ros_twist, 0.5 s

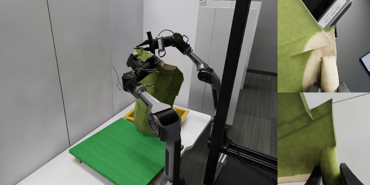R 433 -109 562, 59 80 -13, 28 -5 96, 12. L 280 -30 538, -3 -98 17, -56 16 82, 11. Camera -238 874 866, 51 -74 -43, -82 -57 0

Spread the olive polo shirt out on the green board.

right_twist: {linear: {x: -0.008, y: 0.030, z: 0.052}, angular: {x: -0.14, y: -0.26, z: -0.44}}
right_gripper: {position: 0.000}
left_twist: {linear: {x: -0.003, y: 0.074, z: -0.013}, angular: {x: 0.03, y: -0.17, z: 0.23}}
left_gripper: {position: 0.045}
